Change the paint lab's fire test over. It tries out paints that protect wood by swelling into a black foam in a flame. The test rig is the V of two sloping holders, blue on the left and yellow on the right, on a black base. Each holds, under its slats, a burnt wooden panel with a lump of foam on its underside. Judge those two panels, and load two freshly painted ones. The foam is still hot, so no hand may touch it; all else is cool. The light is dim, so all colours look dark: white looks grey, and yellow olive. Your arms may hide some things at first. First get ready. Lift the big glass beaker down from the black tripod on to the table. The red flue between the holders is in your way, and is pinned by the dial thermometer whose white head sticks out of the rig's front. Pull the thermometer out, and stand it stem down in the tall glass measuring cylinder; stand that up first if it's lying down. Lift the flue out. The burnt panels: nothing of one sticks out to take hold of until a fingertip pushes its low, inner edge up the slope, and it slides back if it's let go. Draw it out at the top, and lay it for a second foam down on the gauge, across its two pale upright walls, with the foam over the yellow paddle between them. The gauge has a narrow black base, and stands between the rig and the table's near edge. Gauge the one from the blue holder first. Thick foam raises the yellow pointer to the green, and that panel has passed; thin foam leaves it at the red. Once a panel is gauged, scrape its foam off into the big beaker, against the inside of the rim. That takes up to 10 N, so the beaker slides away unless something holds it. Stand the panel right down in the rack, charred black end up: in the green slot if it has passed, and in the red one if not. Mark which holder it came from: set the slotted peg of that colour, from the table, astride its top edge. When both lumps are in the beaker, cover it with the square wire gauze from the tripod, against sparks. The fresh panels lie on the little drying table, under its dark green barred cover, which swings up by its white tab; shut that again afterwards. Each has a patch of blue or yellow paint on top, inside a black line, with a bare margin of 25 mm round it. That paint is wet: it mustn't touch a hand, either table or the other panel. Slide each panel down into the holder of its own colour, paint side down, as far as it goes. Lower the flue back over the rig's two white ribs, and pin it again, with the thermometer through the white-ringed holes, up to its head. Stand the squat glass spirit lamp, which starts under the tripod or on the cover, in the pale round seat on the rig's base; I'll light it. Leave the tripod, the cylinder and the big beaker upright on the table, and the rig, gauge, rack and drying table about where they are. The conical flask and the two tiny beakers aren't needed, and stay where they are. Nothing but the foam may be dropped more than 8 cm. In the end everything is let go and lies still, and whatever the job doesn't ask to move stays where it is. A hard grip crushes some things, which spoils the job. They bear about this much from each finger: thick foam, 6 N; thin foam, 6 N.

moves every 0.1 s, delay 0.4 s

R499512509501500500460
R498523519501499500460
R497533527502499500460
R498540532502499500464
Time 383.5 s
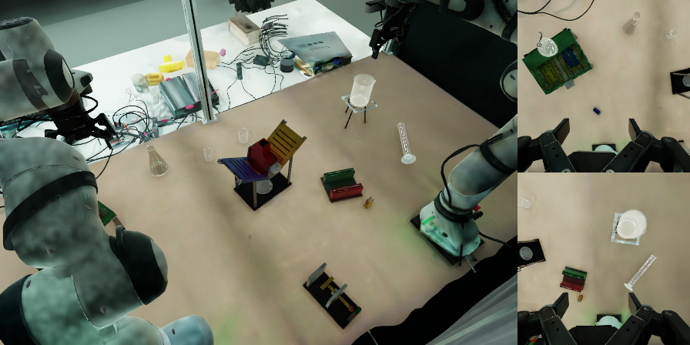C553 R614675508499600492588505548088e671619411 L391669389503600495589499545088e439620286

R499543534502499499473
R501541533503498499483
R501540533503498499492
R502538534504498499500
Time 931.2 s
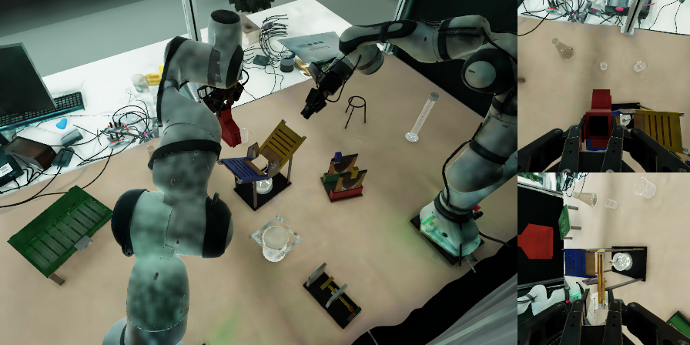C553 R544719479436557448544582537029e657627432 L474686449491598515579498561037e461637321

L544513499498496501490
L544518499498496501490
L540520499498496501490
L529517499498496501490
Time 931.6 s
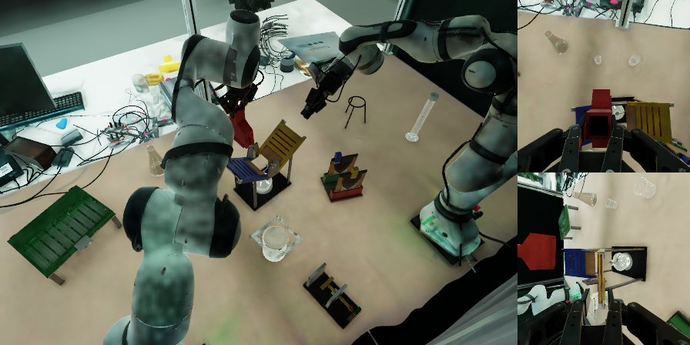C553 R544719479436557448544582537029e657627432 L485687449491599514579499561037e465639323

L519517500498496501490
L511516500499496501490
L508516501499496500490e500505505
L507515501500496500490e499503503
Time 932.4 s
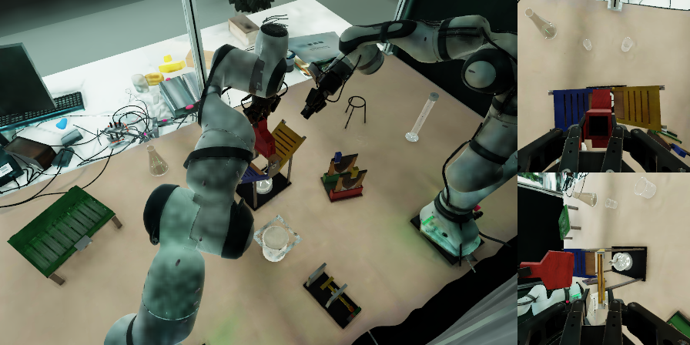C553 R544719479436557448544582537029e657627432 L502697447492599510579500561037e471645327

L499511502501497502490
L499510501501497503490
L498507500501497503490
L498504501502497503490
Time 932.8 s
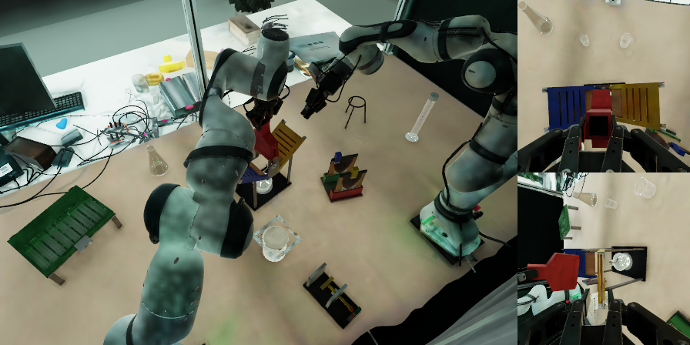C553 R544719479436557448544582537029e657627432 L504700447493599509579500561037e471645327

L497503502502497503490
L496502501502497503490
L496502501501497503490
L496501500501497503490
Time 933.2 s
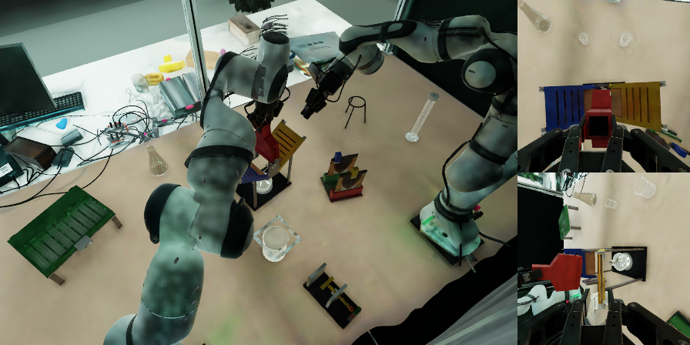C553 R544719479436557448544582537029e657627432 L505702447493599509579500561037e471645327

L498501500501497502490
hold
hold
hold
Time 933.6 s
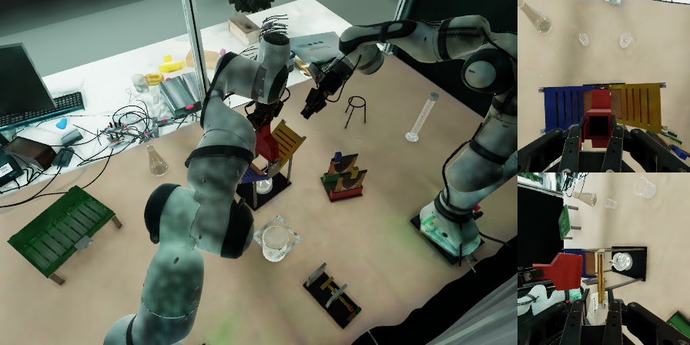C553 R544719479436557448544582537029e657627432 L505703447493599510578500562037e471645327

hold
hold
hold
L499508499
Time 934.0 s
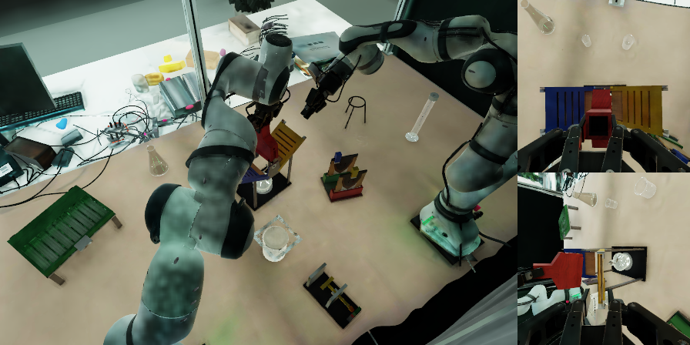C553 R544719479436557448544582537029e657627432 L504703448491599510577501564037e471645327

L498517499
L498516498
L498511497
L495503501
L492498505
L492496505
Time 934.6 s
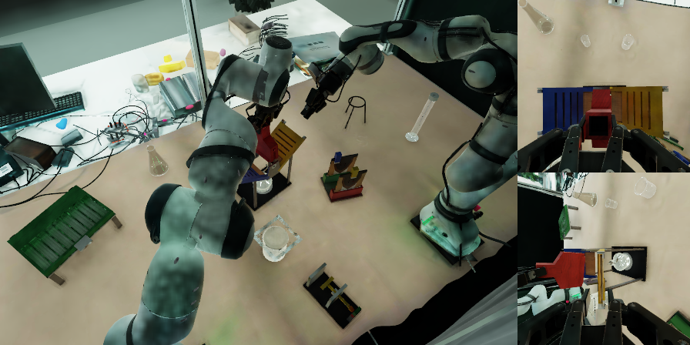C553 R544719479436557448544582537029e657627432 L504706448491599511577500564037e471645327

L493496505
L495496504
L497496504
L498496503
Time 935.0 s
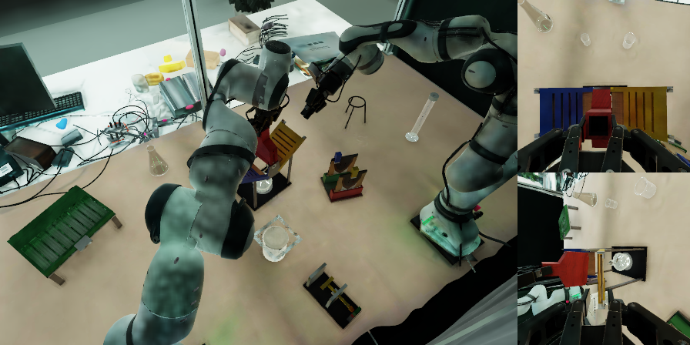C553 R544719479436557448544582537029e657627432 L504708448491599510577501564037e471645327

L498496503
L499497502
L500499501501501501490
L501501499502501502490
L501502498503501503490
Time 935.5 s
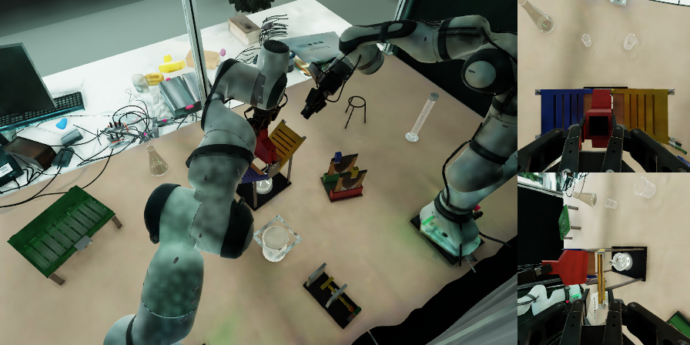C553 R544719479436557448544582537029e657627432 L503708449491599510576501565037e471645327

L502503497504500503490
L501504496504500503490
L500504494504499503490
L499504493504499503490
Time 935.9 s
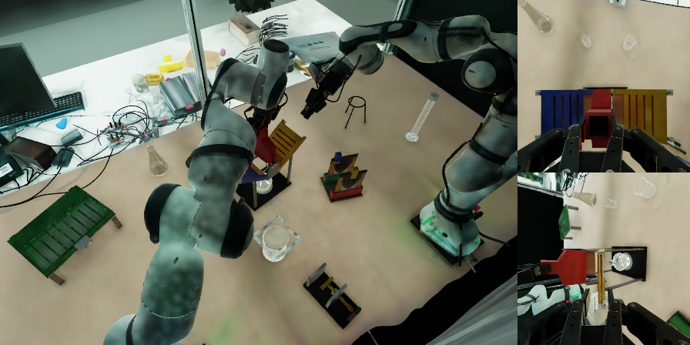C553 R544719479436557448544582537029e657627432 L503708449490599511577500564037e471645327

L499505492504499503490
L499505492504499503490
L498507492503499503490
L498509492502499503490
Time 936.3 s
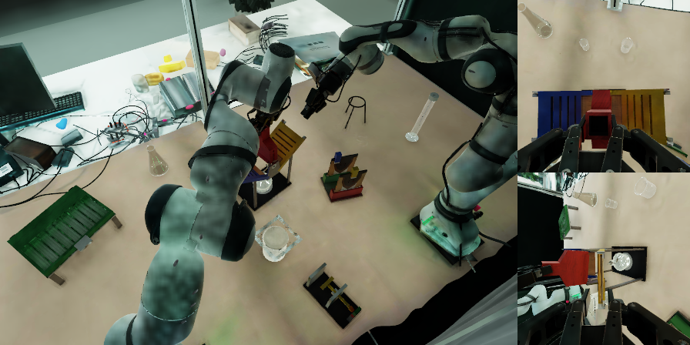C553 R544719479436557448544582537029e657627432 L504708449488598515577500563037e472644325

L498511492502498502490
L498510492
L498507493
L497504493
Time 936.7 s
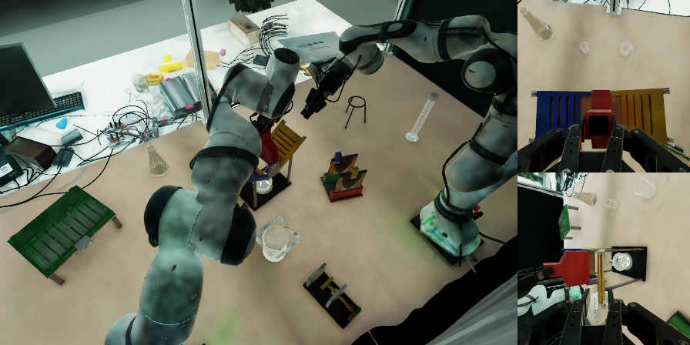C553 R544719479436557448544582537029e657627432 L505709448486597518578500563037e472642323

L497502493
L498501494
L498501494
L498501494
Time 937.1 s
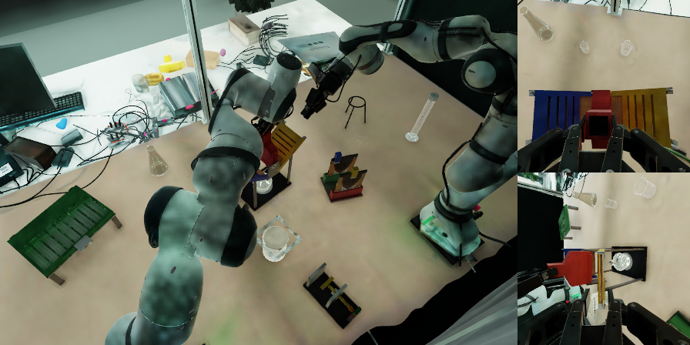C553 R544719479436557448544582537029e657627432 L505712448484597519577500564037e472642322

L499501496
L500501497
hold
hold
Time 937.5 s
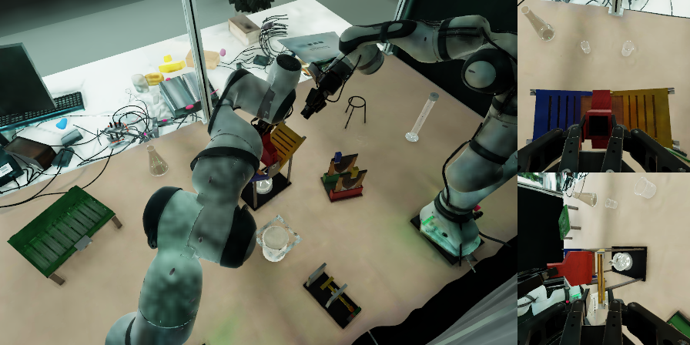C553 R544719479436557448544582537029e657627432 L505712447484597519577500564037e472641321

hold
hold
hold
L502504499
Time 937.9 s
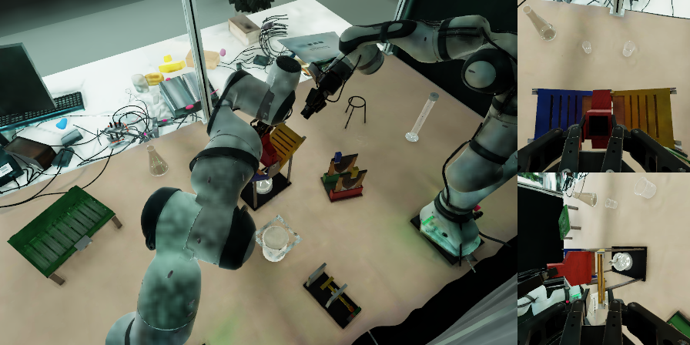C553 R544719479436557448544582537029e657627432 L504712447484597520576500565037e472640320

L502508499
L502512499
L502514499
L502518500
L502520501
L501520502
L500515501
